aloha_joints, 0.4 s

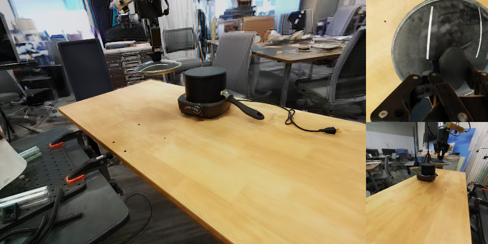R joints 29 -1 -24 -133 -1 134 29, 511 44 243, 2 1 -100, 41 91 2, 38. Camera 148 -569 337, 53 72 -45, 78 -62 -9
[0.500, -0.024, -0.420, -2.321, -0.010, 2.341, 0.503, 0.43]

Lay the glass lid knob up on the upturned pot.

[0.371, 0.338, -0.422, -1.828, 0.155, 2.154, -0.207, 0.00]
